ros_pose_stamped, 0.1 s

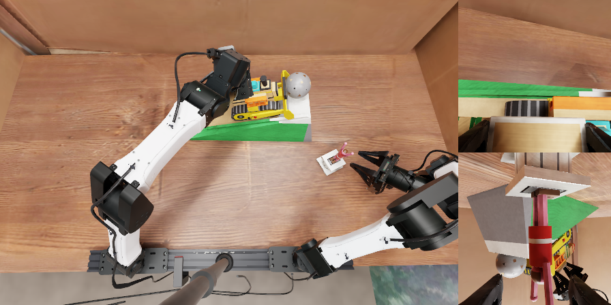R 279 -419 117, 59 72 -38, -77 64 2, 42. L 480 -54 224, 69 -23 -69, -2 -95 30, 63. Camera 53 -33 850, 33 0 -95, -1 -100 0
right_pose: {position: {x: 0.2786, y: -0.4194, z: 0.1175}, orientation: {x: -0.348, y: 0.755, z: 0.244, w: 0.500}}
right_gripper: {position: 0.0425}
left_pose: {position: {x: 0.4795, y: -0.0540, z: 0.2245}, orientation: {x: 0.917, y: 0.046, z: 0.368, w: 0.146}}
left_gripper: {position: 0.0631}

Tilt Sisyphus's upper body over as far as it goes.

right_pose: {position: {x: 0.2785, y: -0.4192, z: 0.1174}, orientation: {x: -0.348, y: 0.755, z: 0.244, w: 0.500}}
right_gripper: {position: 0.0427}
left_pose: {position: {x: 0.4820, y: -0.0550, z: 0.2226}, orientation: {x: 0.915, y: 0.051, z: 0.371, w: 0.148}}
left_gripper: {position: 0.0217}
